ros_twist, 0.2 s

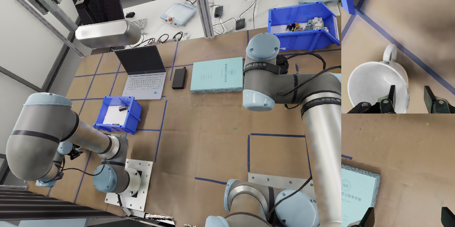R 438 -251 236, 21 5 -98, -95 -23 -22, 88. L 141 748 73, 18 14 -97, -76 -60 -22, 42. Camera 4 -215 927, 39 37 -84, 15 -93 -34

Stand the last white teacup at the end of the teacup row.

right_twist: {linear: {x: 0.000, y: 0.000, z: 0.000}, angular: {x: 0.00, y: 0.00, z: 0.00}}
right_gripper: {position: 0.088}
left_twist: {linear: {x: 0.001, y: -0.001, z: -0.010}, angular: {x: 0.00, y: 0.00, z: 0.00}}
left_gripper: {position: 0.042}
